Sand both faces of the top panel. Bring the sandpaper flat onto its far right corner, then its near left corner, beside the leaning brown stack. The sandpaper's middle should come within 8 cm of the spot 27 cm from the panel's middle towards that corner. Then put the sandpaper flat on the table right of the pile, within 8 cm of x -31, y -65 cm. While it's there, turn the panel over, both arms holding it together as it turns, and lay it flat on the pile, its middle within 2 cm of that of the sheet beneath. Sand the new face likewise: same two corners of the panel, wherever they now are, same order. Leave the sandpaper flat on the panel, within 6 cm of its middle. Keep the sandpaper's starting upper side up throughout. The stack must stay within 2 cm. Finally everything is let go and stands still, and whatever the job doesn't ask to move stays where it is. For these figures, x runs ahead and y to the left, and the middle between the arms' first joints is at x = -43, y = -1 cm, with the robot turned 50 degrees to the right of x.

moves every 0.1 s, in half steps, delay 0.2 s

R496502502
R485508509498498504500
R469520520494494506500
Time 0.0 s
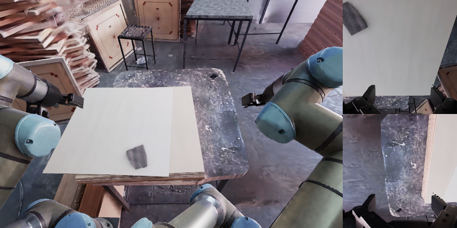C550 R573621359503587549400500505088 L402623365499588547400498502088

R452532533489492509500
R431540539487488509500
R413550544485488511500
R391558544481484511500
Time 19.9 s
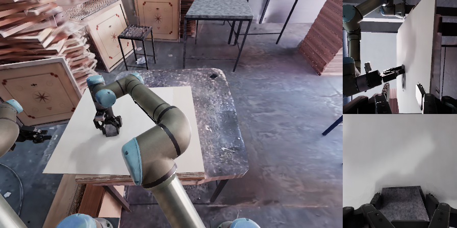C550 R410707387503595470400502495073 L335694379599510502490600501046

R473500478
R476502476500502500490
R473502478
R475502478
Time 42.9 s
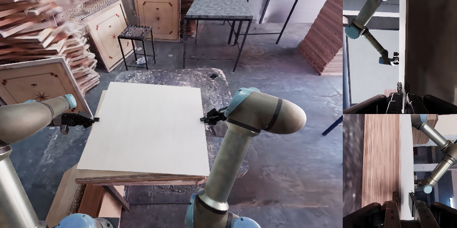C550 R537706408404512475488401501020 L394693403600509502491600500005

R502482500500500506492 L500496500500500496495
R502484502500500506492
R500488500500500506492
R500488500 L500498500500500498495
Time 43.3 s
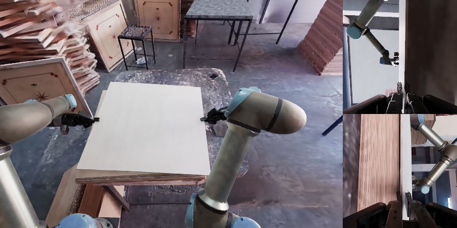C550 R537704408404509475490400501008 L395693403600507502493600500005

R500486500500500506492
R500488500500500506493
R500486502502500506493
R500490500 L500500500500500498495
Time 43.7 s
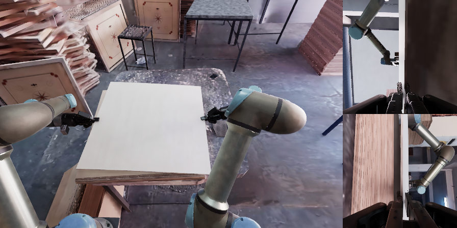C550 R537701408403506475494400501007 L395693403600507502493600500005

R502490500500500504494
R500492500
R500492500500500504494
R500494500500500504494 L500500500500500498495
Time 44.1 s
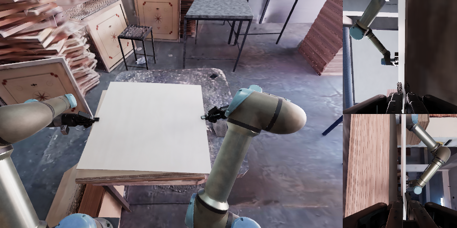C550 R537699408403503475496400500006 L395693403600506502494600500005

R500494500
R502496500
R502496500500500502495
R502494500
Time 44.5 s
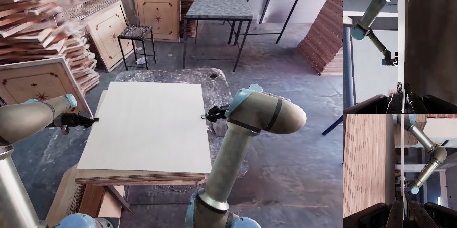C550 R538698408403502475498400500005 L395693403600505502495600500005

R500494500502500504495
R500496500
R502496500
R502496500498500502495 L500500500500500498495
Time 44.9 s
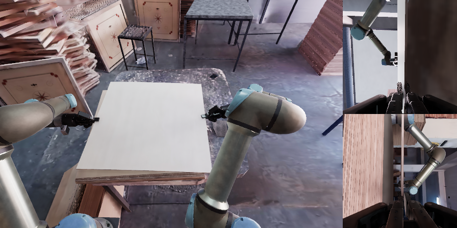C550 R538697408403500475500400500005 L395693403600505502495600500005

R502496500
R502496500500500504495 L500500502500500496495
R502496500
hold
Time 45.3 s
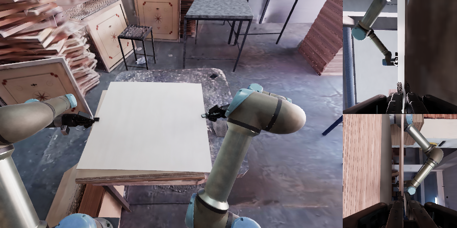C550 R538696408403499475501400500005 L395693403600504502496600500005

hold
L500500498500500496495
hold
hold
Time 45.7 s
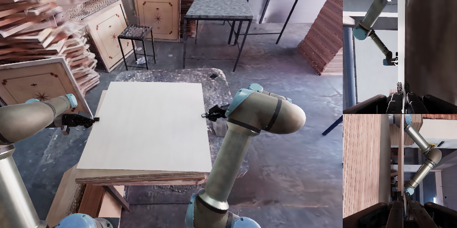C550 R538695408403498475502400500005 L395693403600503502497600500005

hold
hold
hold
hold
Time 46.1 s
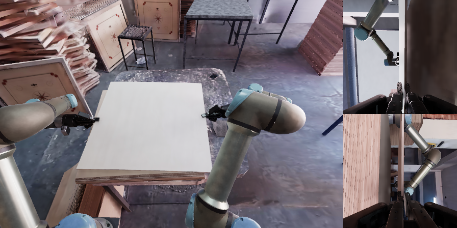C550 R538695408403498475502400500005 L395693403600502502498600500005

R500490500504500500495 L498488496504500500495
R498478498508500501495 L496476494508498501495
R498468498512498501495 L497466490510498499495
R496466498512498501495 L497466490512498499495
R498468498512498501495 L497468490512500499495
R496466498512500501495 L495466490512500501495
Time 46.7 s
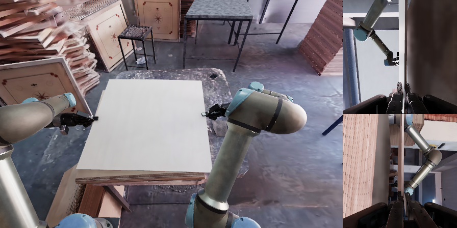C550 R537692407403499475502400495005 L395689402600502503498600505005

R496466498512500501495 L495468490510500501495
R498472498510500501495 L497472492510498501495
R500474498510498499495 L499474492510498499495
R500472498510498499495 L499472492512498499495
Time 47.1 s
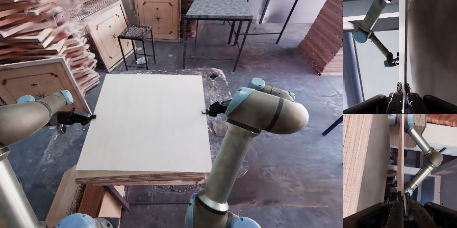C550 R537685407403500474503401487005 L394683400600503503497599513005

R500466500514498499495 L499468492514500499495
R500464500514500501495 L498466494514500501495
R500464500514500501495 L500468494514498499495
R500466500514498501495 L500466494514498499495
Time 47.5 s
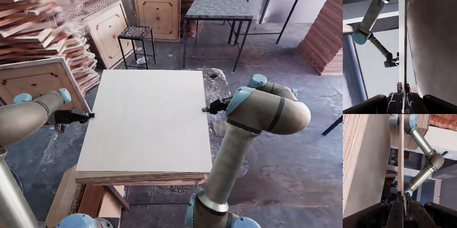C550 R537680407404503473503402480005 L394678399600502504497598520005

R502468502512498501495 L501470492512498499495
R502468500512498501495 L501468492512500501495
R500466500512500499495 L501468492512500501495
R502466500514500499495 L501468492514498501495
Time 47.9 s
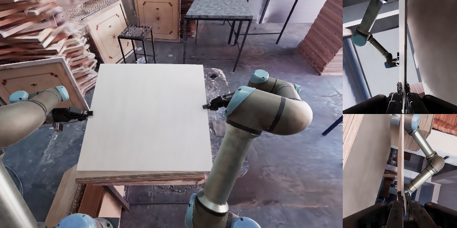C550 R537674407404504473504404472005 L394672398600502505496596528005

R502466502514498499495 L501468492514498499495
R502466502514498501495 L500468494514498499495
R500466500514498501495 L500468494514500499495
R500466500514500501495 L500468494512498501495
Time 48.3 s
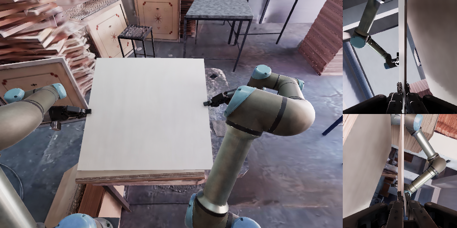C550 R537669407404506472504407464005 L395667396600502506496593536005

R502466502514500501495 L500468494512498501495
R502466502514498501495 L500468494514498501495
R502466502514498501495 L501466492514500501495
R502466500514498501495 L501466492516498501495
